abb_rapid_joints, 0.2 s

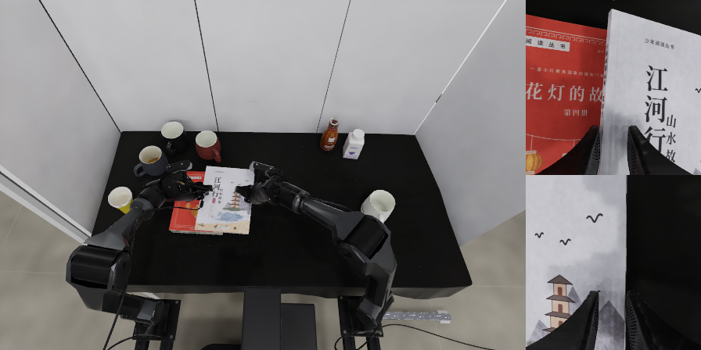R joints 46 109 -81 -4 38 57, 336 25 95, 36 32 -88, -8 -92 -37, 19. L joints -10 89 -53 -29 31 8, 354 183 99, 43 -34 -83, -4 -93 36, 20. Camera -117 3 970, 52 -2 -85, -2 -100 1
T_ROB_R: MoveAbsJ [46.3,108.7,-81.0,-4.4,38.0,57.0], vmax, fine, tool0;
T_ROB_R: g_MoveTo 18.8;
T_ROB_L: MoveAbsJ [-9.8,89.0,-53.4,-28.9,31.4,8.1], vmax, fine, tool0;
T_ROB_L: g_MoveTo 19.8;

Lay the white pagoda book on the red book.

T_ROB_R: MoveAbsJ [50.2,115.4,-93.5,-5.3,39.6,59.8], vmax, fine, tool0;
T_ROB_R: g_MoveTo 17.9;
T_ROB_L: MoveAbsJ [-1.7,89.5,-53.4,-35.3,38.5,20.5], vmax, fine, tool0;
T_ROB_L: g_MoveTo 18.6;
